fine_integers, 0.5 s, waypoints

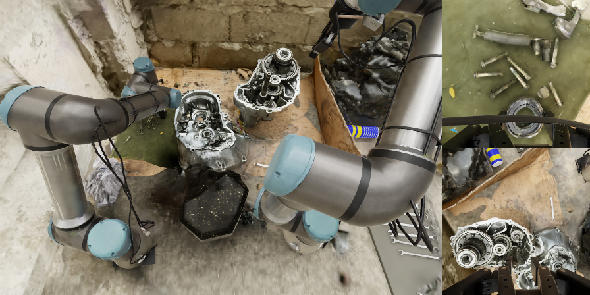R 462 -347 471, 13 22 -97, -86 51 0, 31. L 619 244 14, 0 0 -100, 94 34 0, 57. Camera -135 -19 986, 48 -2 -88, -7 -100 -2
46159,-34735,47132,-14464,25223,1911,3083,61929,24445,1394,-17966,-25707,-10,5750

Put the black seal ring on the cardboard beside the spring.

46162,-34739,47124,-14451,25217,1897,3039,71682,19865,12291,-17300,-26147,-7,1711
